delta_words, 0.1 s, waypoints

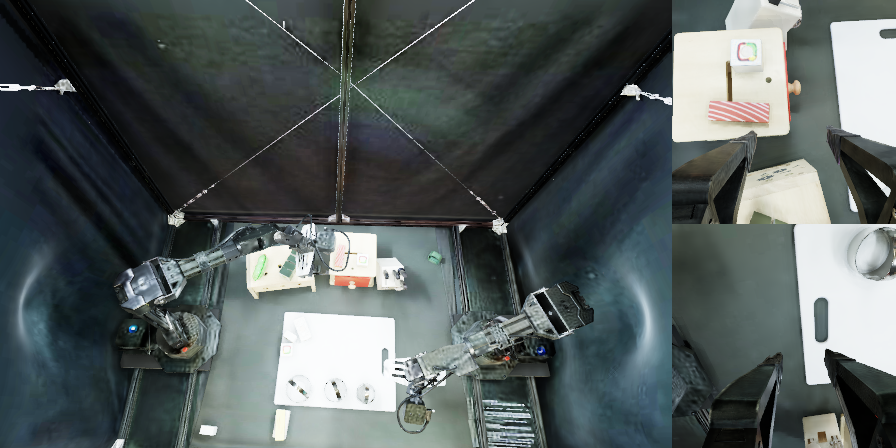R 209 1082 102, -1 100 0, -99 -1 13, 32. L -10 1036 403, 63 78 -7, -9 -1 -100, 53. Camera 1240, 2 89 46, 100 -2 0

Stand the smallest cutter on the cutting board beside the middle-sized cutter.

R right 1 down 3 tipaway 0 open 1 L right 1 near 1 tipaway 0 open 1
